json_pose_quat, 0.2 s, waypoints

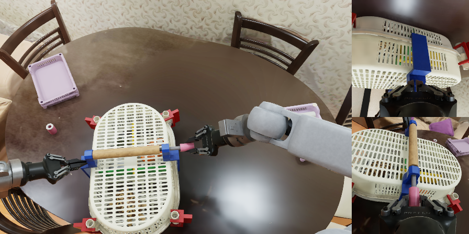R 421 -175 224, 33 59 -74, 94 -21 26, 24. L 479 149 200, 15 -83 -54, 99 17 1, 5. Camera 66 -25 1026, 50 -16 -85, -30 -95 0
{"right": {"position": [0.421, -0.175, 0.224], "rotation": [0.117, -0.699, -0.617, -0.342], "gripper": 0.024}, "left": {"position": [0.479, 0.149, 0.200], "rotation": [0.370, 0.568, 0.669, -0.305], "gripper": 0.005}}

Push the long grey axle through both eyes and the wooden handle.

{"right": {"position": [0.423, -0.163, 0.224], "rotation": [0.118, -0.698, -0.618, -0.342], "gripper": 0.000}, "left": {"position": [0.478, 0.149, 0.199], "rotation": [0.369, 0.568, 0.669, -0.305]}}
